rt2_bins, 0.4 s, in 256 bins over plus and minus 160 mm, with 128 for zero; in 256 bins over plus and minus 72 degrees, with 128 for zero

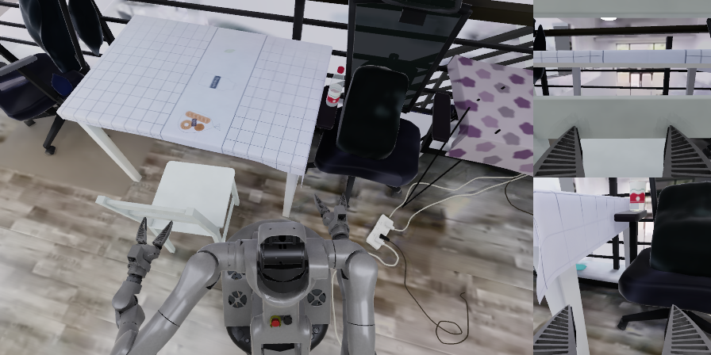R 344 -249 -144, 93 2 -36, 1 -100 -2, 119. L 229 523 -129, 98 -16 -13, -16 -99 0, 110. Camera -194 39 1053, 47 0 -88, -2 -100 -1

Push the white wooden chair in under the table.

0 128 128 128 128 128 128 3 162 120 128 127 127 124 20
